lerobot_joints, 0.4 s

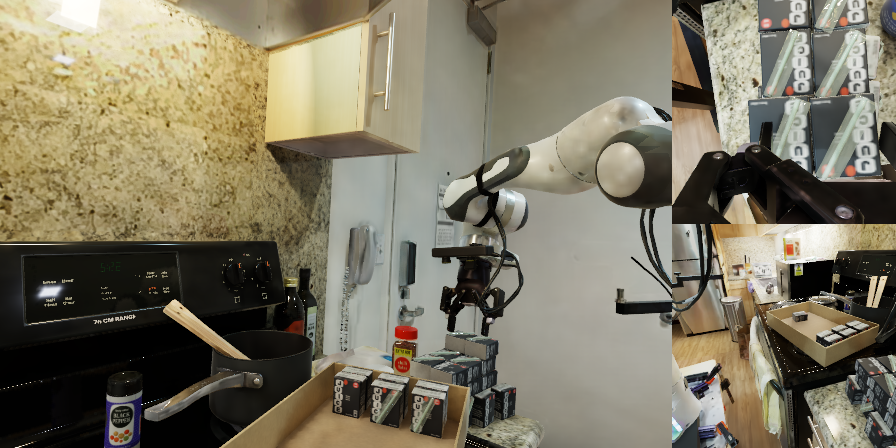R joints -31 31 -21 -81 25 92 57, 480 -409 99, 1 39 -92, 93 -34 -13, 79. Camera 330 532 325, 46 -89 0, -89 -46 5
{"j1.pos": -31.2, "j2.pos": 30.8, "j3.pos": -21.0, "j4.pos": -80.7, "j5.pos": 25.4, "j6.pos": 91.6, "j7.pos": 57.0, "grip.pos": 89}

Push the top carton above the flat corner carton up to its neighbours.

{"j1.pos": -31.6, "j2.pos": 33.0, "j3.pos": -20.8, "j4.pos": -76.5, "j5.pos": 25.5, "j6.pos": 89.4, "j7.pos": 57.7, "grip.pos": 88}
